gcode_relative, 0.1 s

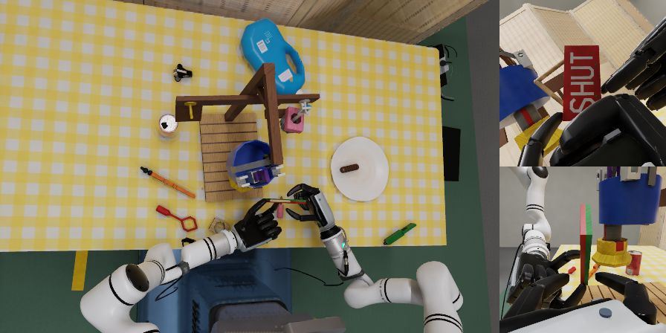R 343 -75 144, 5 99 10, 100 -5 2, 29, tips -7 74 133, -5 125 140, -14 89 85, -32 88 81, -51 93 79. L 343 -30 134, 84 -34 41, -5 -81 -59, 45, tips 13 63 135, 15 129 142, 20 86 84, 37 87 77, 56 94 73. Camera 347 258 1032, 10 -25 -96, -1 -97 25

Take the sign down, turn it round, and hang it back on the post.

T1 G91 G1 X0.6 Y2.0 Z0.1 A-0.6 B-0.3 C-0.1 S28.8
T2 G91 G1 X0.0 Y0.0 Z0.0 A0.0 B0.0 C0.0 S0.0
